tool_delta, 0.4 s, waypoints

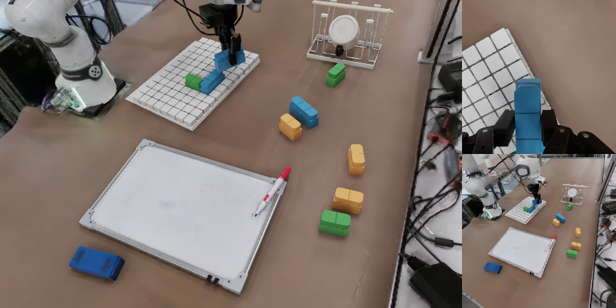R -75 629 913, -2 100 2, 46 3 -89, 30. Camera 740, -8 77 63, 99 11 0

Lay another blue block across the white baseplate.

R382397502497500453470
